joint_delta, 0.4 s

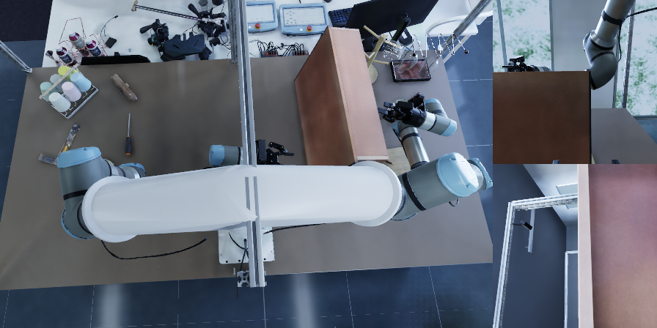R joints 80 -80 57 87 118 157, 440 -606 397, 28 94 19, -1 20 -98, 48. L joints -15 -138 -99 -157 -105 -6, 230 -203 393, -6 -97 -24, -100 6 0, 51. Camera -170 -5 1633, 31 -1 -95, -6 -100 0

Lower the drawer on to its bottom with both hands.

R488497520477495487499 L500500500500500500459
